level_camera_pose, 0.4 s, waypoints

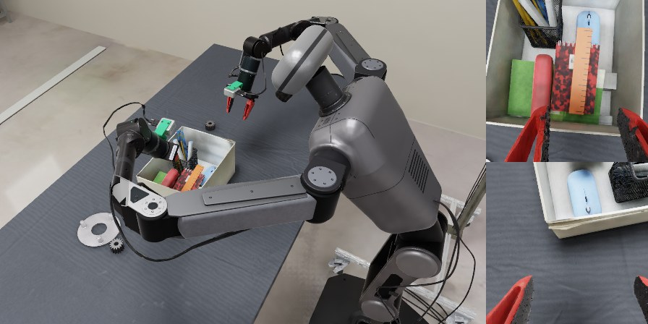R -20 899 1198, -29 87 -41, -81 0 59, 66. L -223 853 920, 21 82 53, 93 0 -37, 38. Camera 1127, 0 69 72, 100 0 0
R495725550471587459419500559066 L444713480521582553593500463038

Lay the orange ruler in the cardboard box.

L445713480521582553593500463039
